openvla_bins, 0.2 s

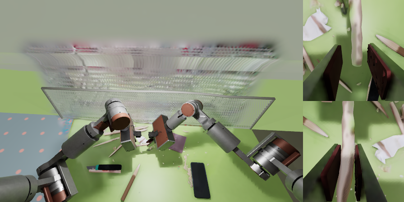R -11 226 768, -57 64 52, -17 -71 69, 14. L -90 221 749, 17 68 71, 16 69 -70, 26. Base. Camera 814, -1 -71 -71

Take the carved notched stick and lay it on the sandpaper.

128 128 128 128 128 128 0 127 123 122 128 128 128 80 128 128 128
